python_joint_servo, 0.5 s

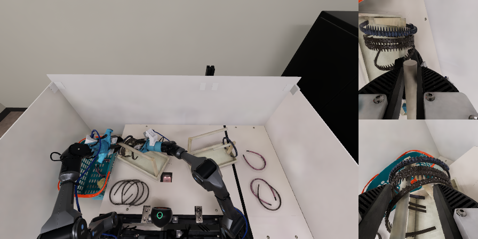R joints 41 129 -92 -70 -35 87, 386 226 143, 24 93 -28, 80 -35 -49, 59. L joints 17 71 -63 -36 57 -34, 334 273 243, 63 -31 -72, 64 -31 70, 17. Camera -61 -38 923, 64 0 -77, 1 -100 1
right.servo_j([0.711, 2.257, -1.611, -1.229, -0.602, 1.519])
right.gripper.move(0.059)
left.servo_j([0.293, 1.235, -1.100, -0.620, 1.003, -0.595])
left.gripper.move(0.017)

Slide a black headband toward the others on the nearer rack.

right.servo_j([0.718, 2.267, -1.623, -1.221, -0.569, 1.524])
right.gripper.move(0.060)
left.gripper.move(0.000)
